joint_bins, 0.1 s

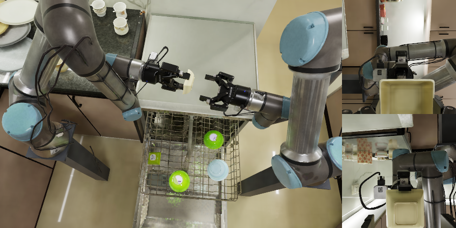R joints 111 -52 148 -277 -31 0, 204 -65 223, 18 98 0, -98 18 0, 87. L joints 23 -50 128 -258 -123 -270, 213 -10 227, -18 -98 0, 0 0 100, 71. Camera -240 19 940, 41 2 -91, 10 -99 2

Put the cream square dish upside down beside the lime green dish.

134 128 123 134 122 127 254 128 128 128 128 128 128 87
